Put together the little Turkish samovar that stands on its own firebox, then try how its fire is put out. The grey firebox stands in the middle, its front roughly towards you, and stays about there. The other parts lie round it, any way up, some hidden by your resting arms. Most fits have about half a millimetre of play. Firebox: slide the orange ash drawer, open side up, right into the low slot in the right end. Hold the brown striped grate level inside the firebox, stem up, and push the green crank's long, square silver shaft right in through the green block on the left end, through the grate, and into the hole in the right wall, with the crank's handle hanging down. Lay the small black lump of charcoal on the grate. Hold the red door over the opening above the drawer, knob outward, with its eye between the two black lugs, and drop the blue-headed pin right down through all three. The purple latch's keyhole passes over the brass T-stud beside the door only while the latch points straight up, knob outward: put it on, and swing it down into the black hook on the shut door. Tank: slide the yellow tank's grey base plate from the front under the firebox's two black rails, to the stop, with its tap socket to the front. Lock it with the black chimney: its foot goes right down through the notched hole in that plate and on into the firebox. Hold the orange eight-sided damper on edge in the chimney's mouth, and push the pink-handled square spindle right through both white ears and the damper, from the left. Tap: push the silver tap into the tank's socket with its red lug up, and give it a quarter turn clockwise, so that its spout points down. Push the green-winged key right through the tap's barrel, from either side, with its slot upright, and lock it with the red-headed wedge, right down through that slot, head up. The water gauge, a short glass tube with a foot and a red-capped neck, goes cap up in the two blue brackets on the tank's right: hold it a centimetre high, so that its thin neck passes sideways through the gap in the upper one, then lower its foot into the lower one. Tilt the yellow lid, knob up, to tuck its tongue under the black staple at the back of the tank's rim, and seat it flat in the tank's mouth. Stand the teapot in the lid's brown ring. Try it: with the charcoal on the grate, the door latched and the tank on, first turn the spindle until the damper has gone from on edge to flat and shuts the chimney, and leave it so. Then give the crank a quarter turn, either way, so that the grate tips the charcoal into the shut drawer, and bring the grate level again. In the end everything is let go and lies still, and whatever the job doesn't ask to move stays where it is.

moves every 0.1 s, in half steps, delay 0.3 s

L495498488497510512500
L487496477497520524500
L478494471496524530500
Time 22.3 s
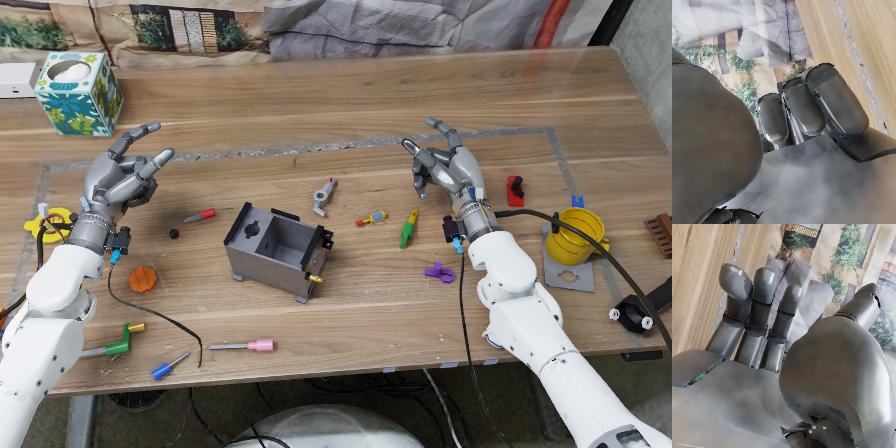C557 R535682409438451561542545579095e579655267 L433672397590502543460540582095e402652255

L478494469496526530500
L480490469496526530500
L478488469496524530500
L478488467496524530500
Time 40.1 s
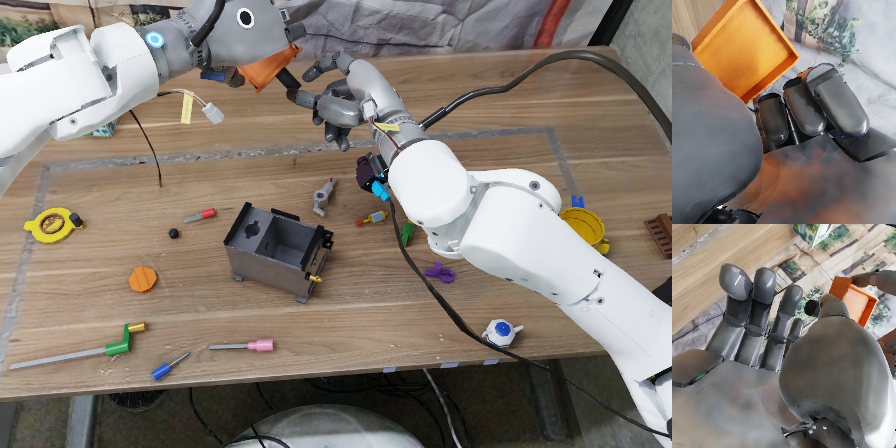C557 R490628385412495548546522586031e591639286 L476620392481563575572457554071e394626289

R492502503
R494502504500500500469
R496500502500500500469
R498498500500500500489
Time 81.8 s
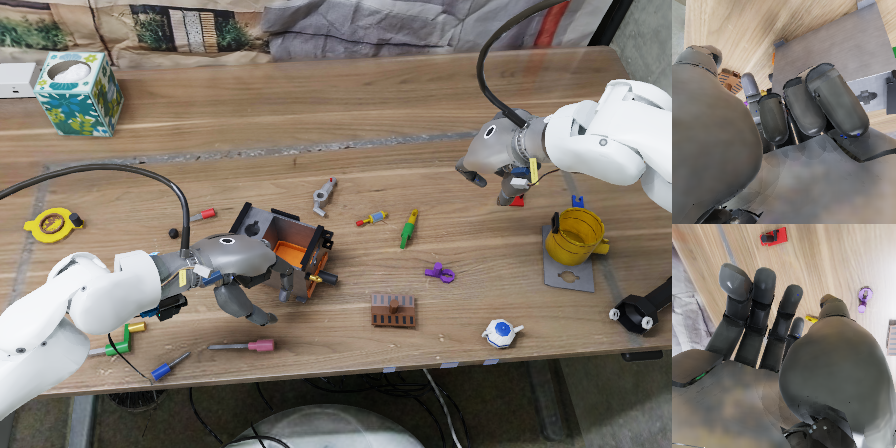C557 R560667370495599488452508587030e617611271 L477692335522596481534511593026e386639246

L450516491496488498500
L451518489496490500500e482472473
L441516488498486498500e480466469
L421526485496484498500
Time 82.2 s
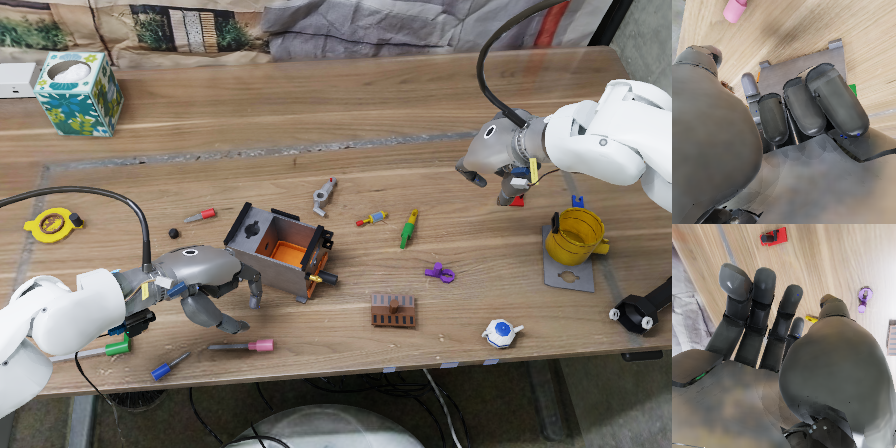C557 R560667370495599488452508587030e617611271 L466695333527594481525512596026e382634238

L451518487496490498500
L448518491498490500500
L440516490498486498500
L425522485498484500500
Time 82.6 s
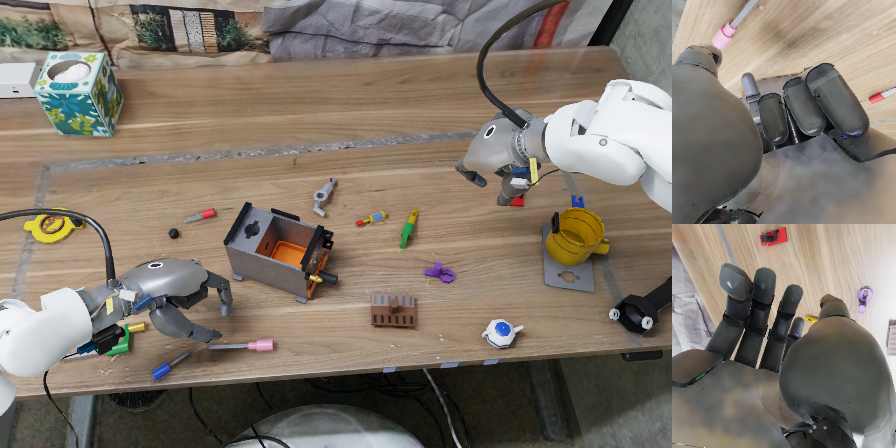C557 R560667370495599488452508587030e617611271 L455697331530594482518513598026e379629232

L451516489498490500500
L450514491498490500500
L438512492500486498500
L423518489500484500500
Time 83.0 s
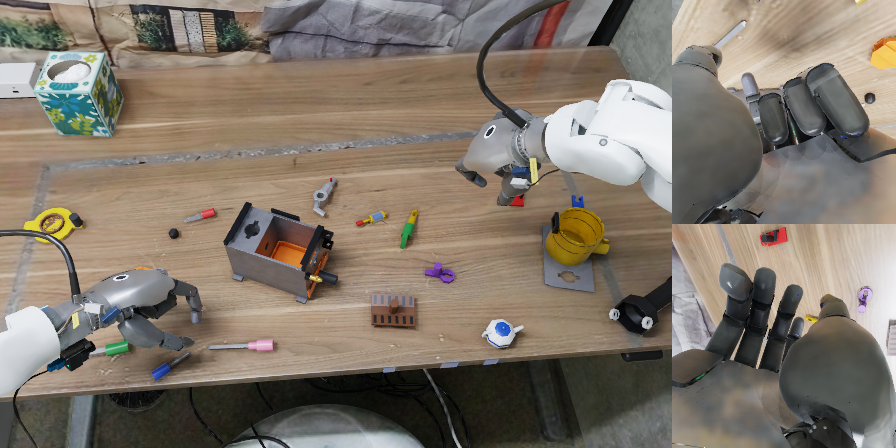C557 R560667370495599488452508587030e617611271 L444700330533593484509514599026e378625227

L448514491500490500500
L448510493500490500500
L438508494502488500500
L422512493502484500500
